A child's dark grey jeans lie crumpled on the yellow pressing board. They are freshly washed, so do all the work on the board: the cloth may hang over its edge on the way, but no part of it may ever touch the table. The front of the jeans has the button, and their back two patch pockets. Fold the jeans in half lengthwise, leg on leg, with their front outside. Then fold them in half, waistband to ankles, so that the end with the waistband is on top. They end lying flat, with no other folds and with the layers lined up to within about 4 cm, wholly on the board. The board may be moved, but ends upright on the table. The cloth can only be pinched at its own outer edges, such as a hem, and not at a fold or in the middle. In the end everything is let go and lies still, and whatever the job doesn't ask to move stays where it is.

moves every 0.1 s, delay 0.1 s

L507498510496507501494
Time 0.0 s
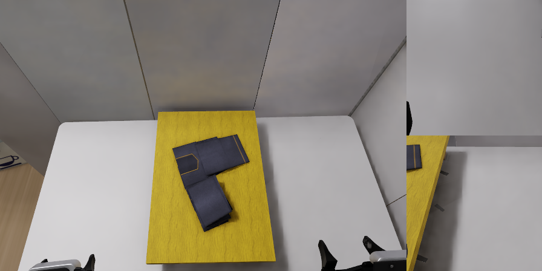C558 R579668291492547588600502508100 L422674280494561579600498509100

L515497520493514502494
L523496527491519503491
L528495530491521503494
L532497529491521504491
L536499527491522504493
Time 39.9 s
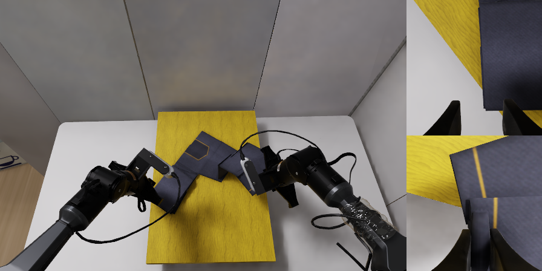C558 R545685332488596524462473588012 L458684333517590540580511441029

R511465476513510505490 L471474525511503498500
R509473483510507504490 L480478519510502498500
R509471485511506504490 L478478518510502499500
R510468485512506504490 L474477518511501499500
R511462482514507504490 L466475521512501500500
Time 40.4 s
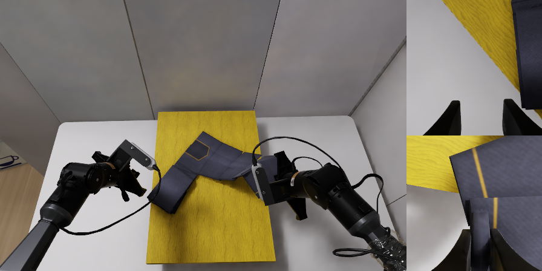C558 R548675325485591538472459587012 L447679339519586547579515441029

R509471487510506503490 L477478517510501500500
R511469488511505503490 L489483511508501500500
R512464489513505504490 L499487506505500499500
R513459488515505505490 L501489504504500499500
R513456489515506505490 L501489504504500499500
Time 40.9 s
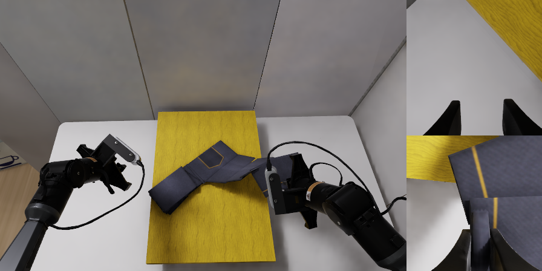C558 R551662321484583553480445581012 L440676342518584551578519441029

R513455492515506505490 L501489504504500499500
R512457494514505505490 L501491503504500499500
R510465495512504504490 L500494502
R509470495510503504490 L500497501
R509473496509503504490
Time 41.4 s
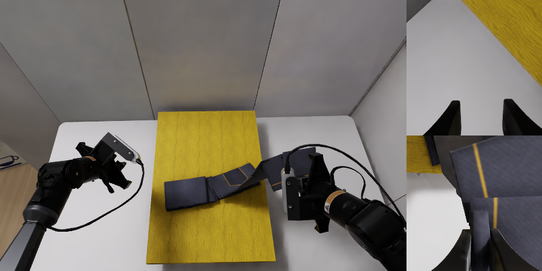C558 R554651319483574565487433573012 L441674343519582554578521441029

R508474496508503504490
R507476496508502504490
R507478497507502503490
R507480497506502503490
R507480497506502503490
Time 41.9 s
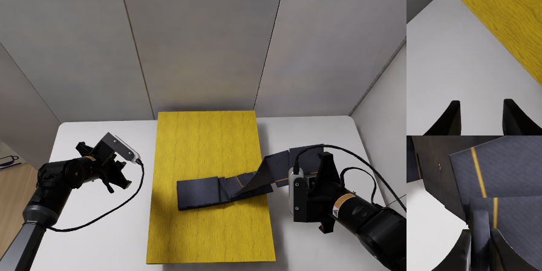C558 R555645318482570569490429569012 L441673343519582555578521441029

R507480496506502503490
R507481496506502503490
R507484497505502503490
R506487498505501503490
R505488498504501503490
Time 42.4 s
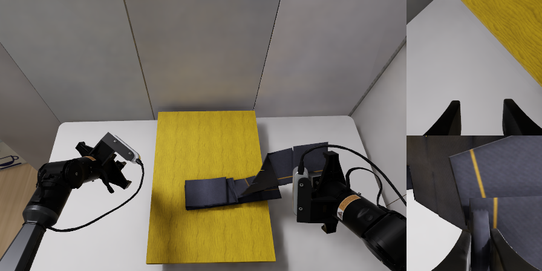C558 R556643318482568571491427568012 L441673343519582555578521441029

R505489498504501502490
R504489498504500502490
R504490499503501502490
R502493499
R501497500
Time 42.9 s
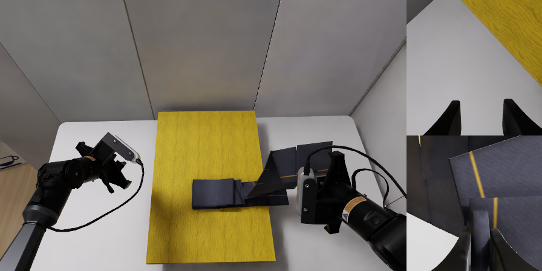C558 R557640318481565573493425565012 L441673343519581555578521441029

hold
hold
hold
hold
hold
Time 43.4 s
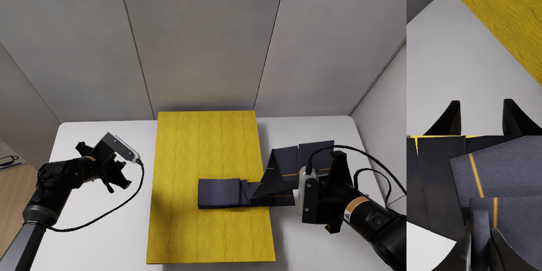C558 R557640318481565574494424565012 L441673343519581555578521441029

hold
hold
hold
hold
hold
hold
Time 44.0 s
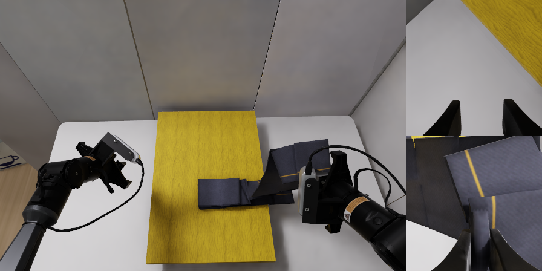C558 R557640318481565574493424565012 L441673343519581555578521441029

hold
hold
hold
hold
hold
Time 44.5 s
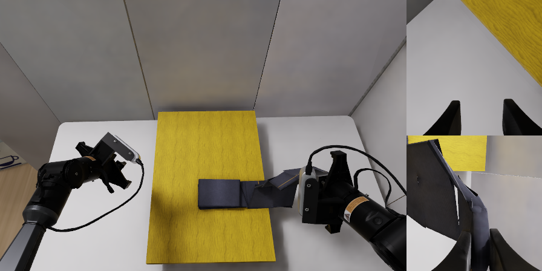C558 R557640318481565574493424565012 L441673343519581555578521441029

hold
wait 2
R497496503502500500490 L507500506498508500500
R495491506503500500490 L514499511496515500500
R490479514507500500490 L520498514495521499500
R486468520510501500490 L522499513495523498500
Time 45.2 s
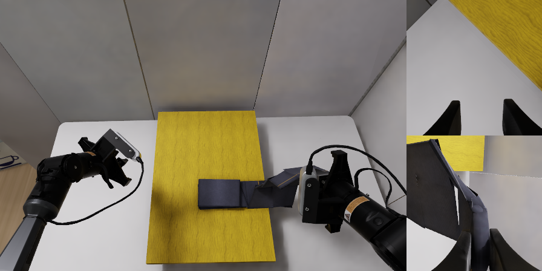C558 R556637318480563576494422563012 L444672347526582551571520433029

R487473520509501499490 L517500509496518498500
R485473522510502499490 L516500508497517497500
R483470523511502499490 L516499508497517496500
R482470522511502499490 L515499507498517496500
R479469523512502499490 L515498506499518496500
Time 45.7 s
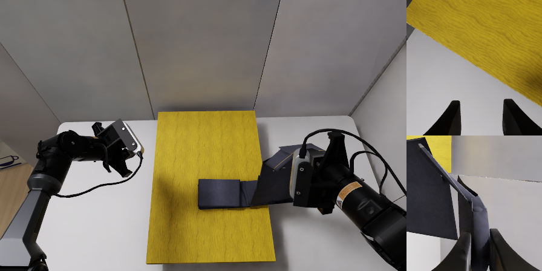C558 R551625326483553583495415552012 L450671352541581542554516417029

R476467523512502499490 L515497506499519495500
R478471520511502500490 L514497505499517495500
R476471520512501500490 L515496505500518494500
R473471520512501500490 L516495504501520493500
R476475516510500500490 L513497502501516494500
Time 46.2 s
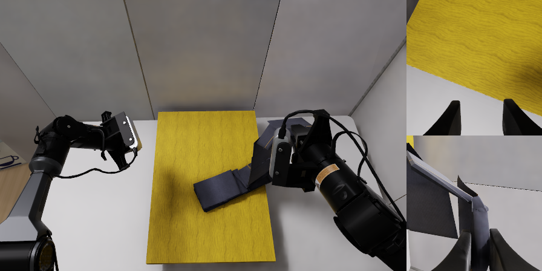C558 R542615334486541590495409541012 L454669357554577534535516408029

R473474515511500500490 L509499499500511496500
R471475515511500500490 L504501497498505498500
R474478513510500500490 L503501497498503499500
R476480512509500501490 L502501497498502499500
R478481510508499501490 L502502497498502499500
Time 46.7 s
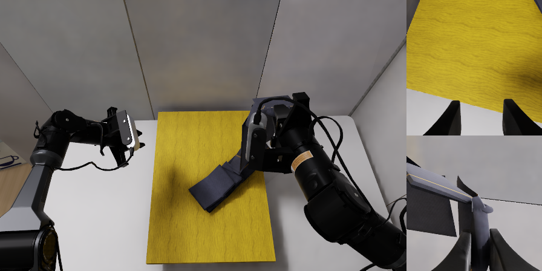C558 R533607339487531594495405530012 L456668357559575531528517406029

R479482509508499501490 L502502498
R482485507507499501490 L501501499
R484488506506499501490
R485489505505499501490
R486489505505499500490
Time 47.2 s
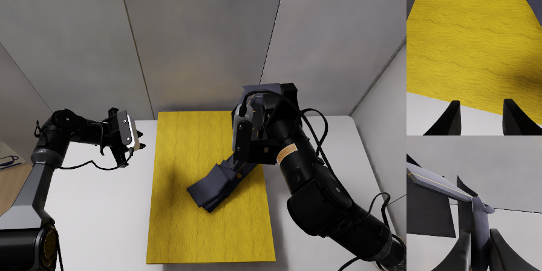C558 R528603341486525596496403524012 L456669357560575529527515405029

R486490504505499500490
R487491504504499500490
R488491503504499501490
R488491503504499501490
R490493502504499500490
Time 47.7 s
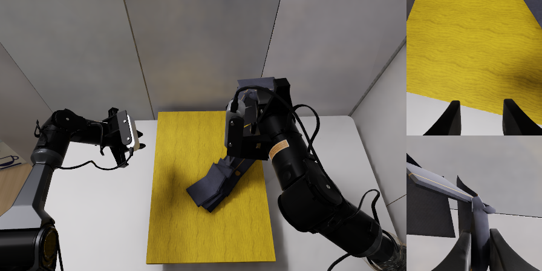C558 R525601342487522597496402522012 L456669357560575529527515405029

R491494502503499500490
R493496501
R493496501
R493497501
R494496501
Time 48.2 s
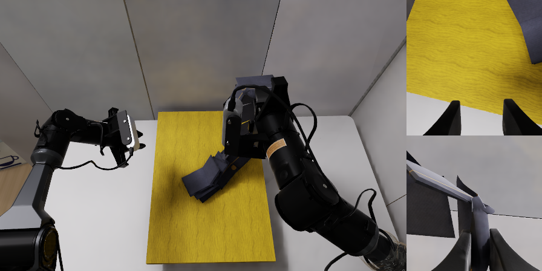C558 R525600343487521597496402521012 L456669357560575529527515405029

R495497500
R497498500
R498499500
hold
hold
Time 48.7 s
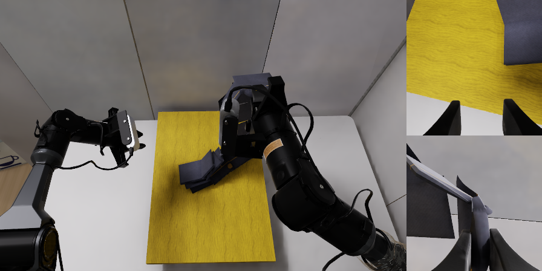C558 R523600343486519597496402519012 L456669357560575529527515405029

hold
hold
hold
hold
hold
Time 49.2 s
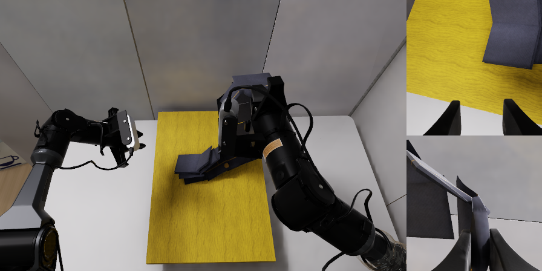C558 R523600343486519597496402519012 L456669357560575529527515405029

hold
hold
hold
hold
hold
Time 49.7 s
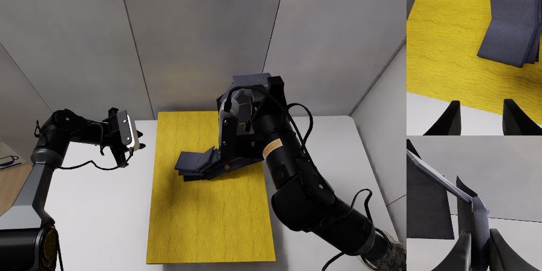C558 R523600343486519597496402519012 L456669357560575529527515405029

hold
hold
hold
hold
hold
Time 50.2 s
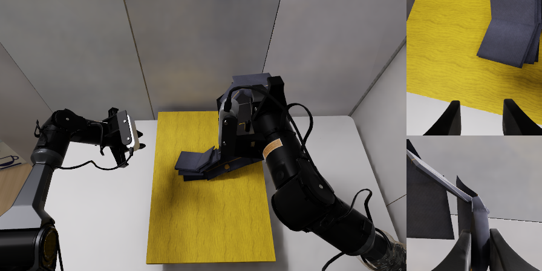C558 R523600343486519597496402519012 L456669357560575529527515405029

hold
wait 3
R499494499503500500490
R498489497505500500490
R495476494510501500490
R492465492514501501490
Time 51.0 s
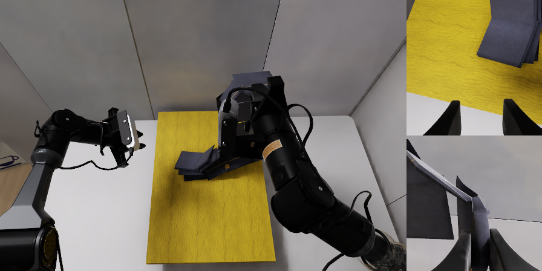C558 R522596342485515598497401514012 L456669357560575529527515405029

R489457490517502500490
R487455490518502499490
R485457491517502500490
R483461492515501501490
R482465493514500502490
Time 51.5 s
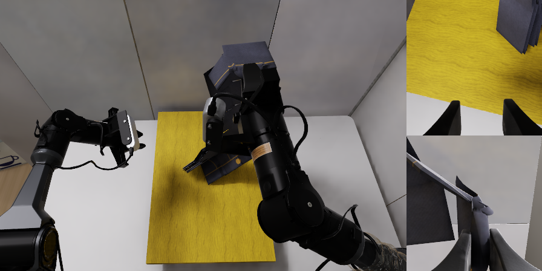C558 R515578338485490598499401490012 L456669357560575529527515405029

R481468494513499501490
R482473495511499501490
R485477496509499501490
R490484497507500500490
R493489498505500500490
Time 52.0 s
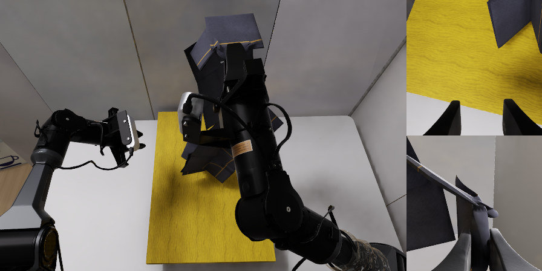C558 R508567336484476596502403476012 L456669357560575529527515405029

R496494499
R498497499
hold
hold
hold
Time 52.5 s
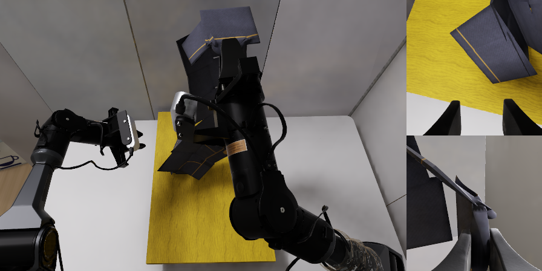C558 R507566335484474595503404474012 L456669357560575529527515405029

hold
hold
hold
hold
hold
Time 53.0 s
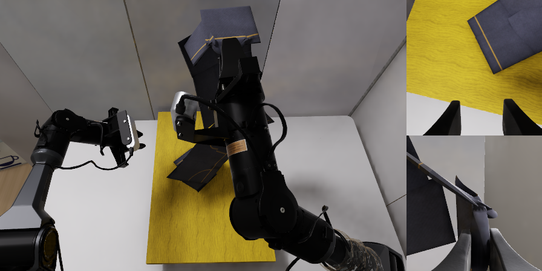C558 R507566335484473595502404473012 L456669357560575529527515405029

hold
hold
hold
hold
hold
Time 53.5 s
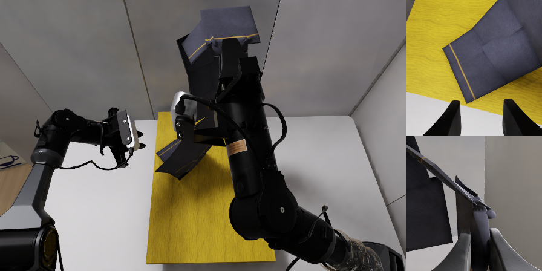C558 R507566335484473595502404473012 L456669357560575529527515405029

hold
hold
hold
hold
hold
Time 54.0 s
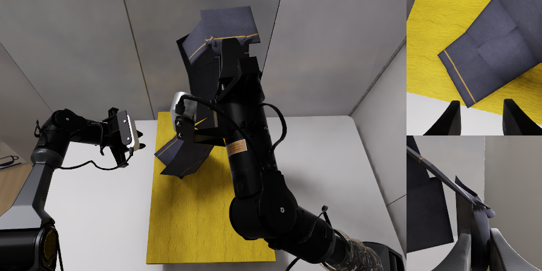C558 R507566335484473595502404473012 L456669357560575529527515405029

hold
hold
hold
hold
hold
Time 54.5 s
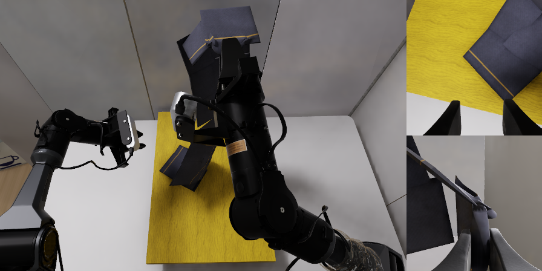C558 R507566335484473595502404473012 L456669357560575529527515405029

hold
hold
hold
hold
hold
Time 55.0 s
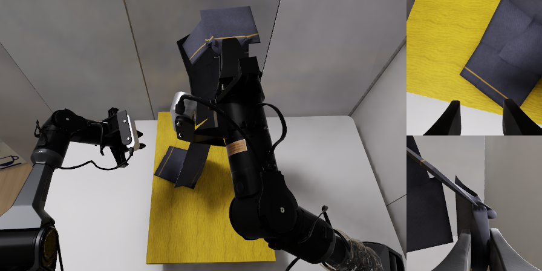C558 R507566335484473595502404473012 L456669357560575529527515405029

hold
hold
hold
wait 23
L501508505495493500500
L501516509490487500500
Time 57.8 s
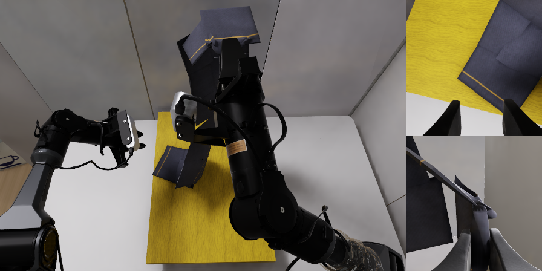C558 R507566335484473595502404473012 L456669357560575529528514405029

L501522513487482500500
L502526514486480501500
L502527512485480501500
L502527510485480501500
L503526508485481501500
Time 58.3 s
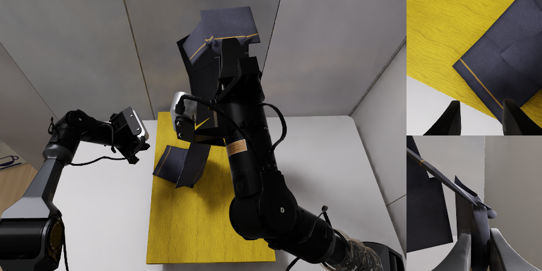C558 R507566335484473595502404473012 L457679360554580527550494414029

L503526507485481501500
L504526506484481501500
L504525505484481502500
L504525504484482502500
L503524503485482502500
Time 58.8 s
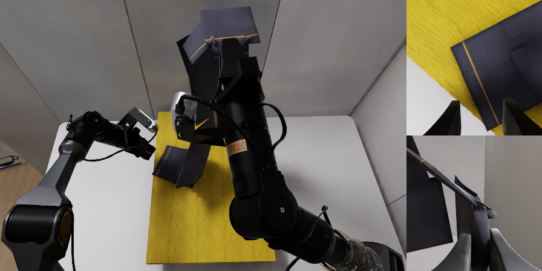C558 R507566335484473595502404473012 L459689362549585520570476433029

L502517502490488502500
L501515501491489502500
L501513502492489503500
L502514501491489503500
L501511501494492503500
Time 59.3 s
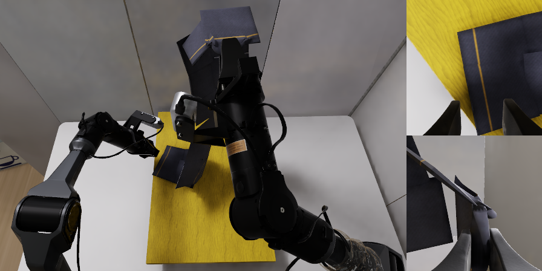C558 R507566335484473595502404473012 L460696362545588515581467451029

L501509500495494502500
L501508500495494502500
L501509500494494503500
L501510499494494503500
L501510498494494503500
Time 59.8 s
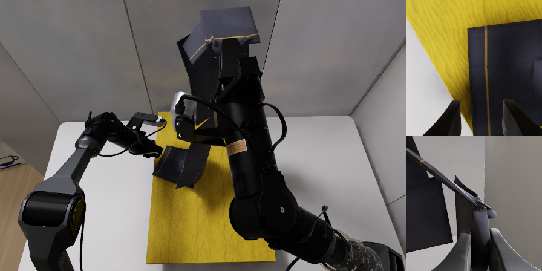C558 R507566335484473595502404473012 L460699363542590512585465461029

L501507497496496502500
L500504498497498502500
L500502498
L500501498
L500501498
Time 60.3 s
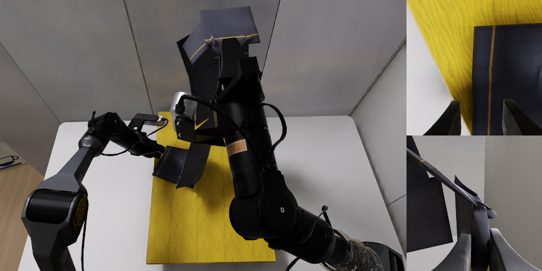C558 R507566335484473595502404473012 L460701362542590511587464466029

L500501498
hold
hold
hold
hold
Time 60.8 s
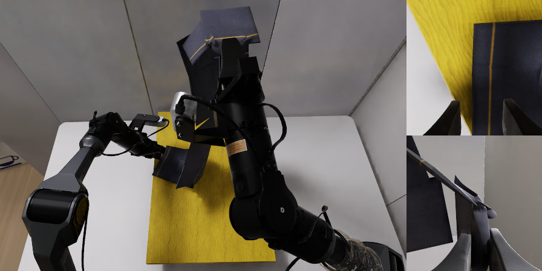C558 R507566335484473595502404473012 L460701362540591510587465466029

hold
L503507498503503505500
L506514495505507511500
L507519494504506510500
L505518497503504506500
L503516500503501502500
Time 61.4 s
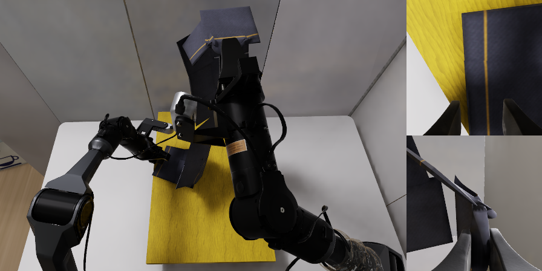C558 R507566335484473595502404473012 L463705359532594508587474459029

L501512501
L501511501
L501510501
L502510501
L502511500
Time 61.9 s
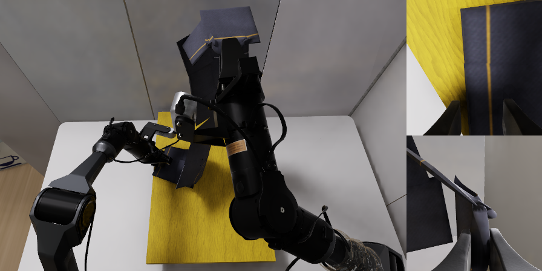C558 R507566335484473595502404473012 L463709359531595509588475459029

L502511500
L502510500
L502510500501500500470
L502510500500499500470
L502509499500500500484
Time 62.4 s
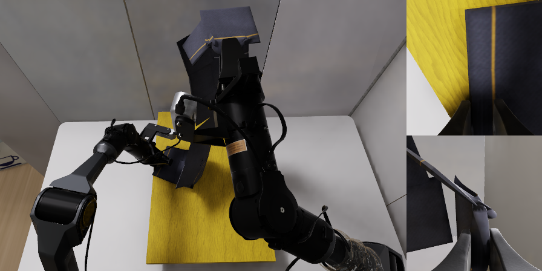C558 R507566335484473595502404473012 L463710360531594511588476458013

L501508498499500499488
L501508498499500500488
L501508498499499500488
L501508498
L501507497
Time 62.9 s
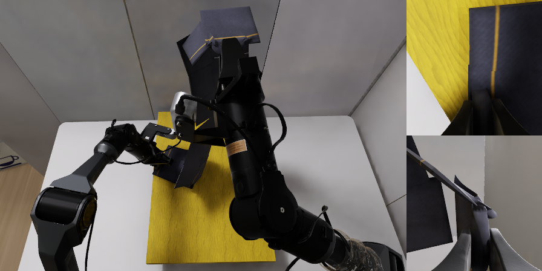C558 R507566335484473595502404473012 L463710360531594512588477458013

L501507496
L501507496
L501507496
L501507496
L501507496
L501507496
L501507496
R501503500499500499490 L501492499501503502490
R501506500498501499490 L501477501504505505490
R501508500497501498490 L502465504507507507490
R502508500497501499490 L501464506507505506490
R504508501497502499490 L500456512511507508490
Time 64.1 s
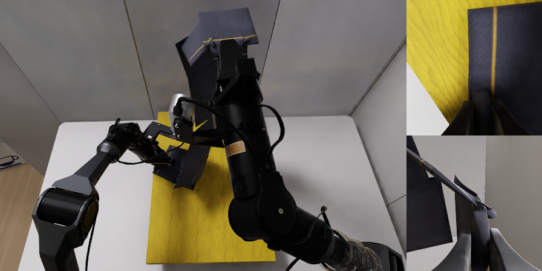C558 R507567335484474595501404474012 L465706361526595514586483452013

R506508503496503500490 L500452516514510511490
R507508504496503501490 L501450519516512515490
R508507505497503501490 L501449520517513516490
R507507506497502501490 L501451520518513516490
R507507507497502501490 L500452521518513515490
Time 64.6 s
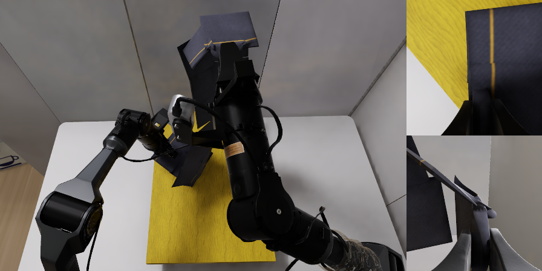C558 R507568335485475596500403475012 L466692367512596526578507438013

R507507508497502501490 L500452521519514515490
R508507510497502501490 L500451522519515515490
R508507511497502501490 L501451522519515515490
R507508512498502501490 L501451522519514515490
R507508514 L501450521520514515490
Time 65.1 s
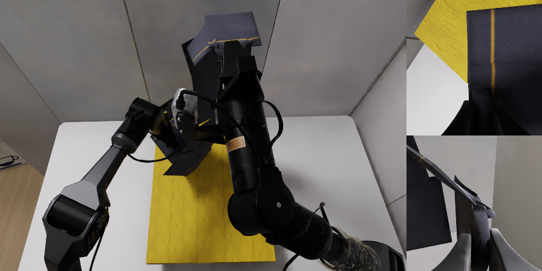C558 R509570338488477597499403477012 L469677376501589546559536428013

R506508515498501501490 L501449521520514514490
R506505511 L499461516514509510490
R507505512 L500458517515509508490
R507506514 L501454519517510508490
R506506512498501501490 L500459516515509506490
